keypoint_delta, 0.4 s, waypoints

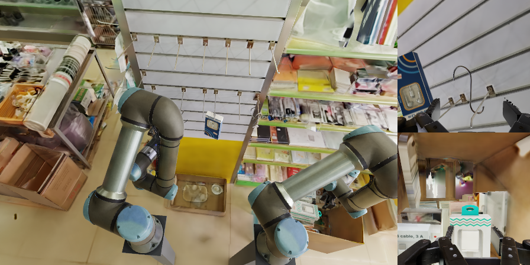R 754 1364 401, -8 96 -27, -23 -28 -93, 56. L -127 975 663, 47 15 87, -79 -36 49, 87. Camera 2235, 1 84 55, 100 -1 0

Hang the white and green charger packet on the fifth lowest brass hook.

R516564477499499493501500501 L500500500497499502504502498
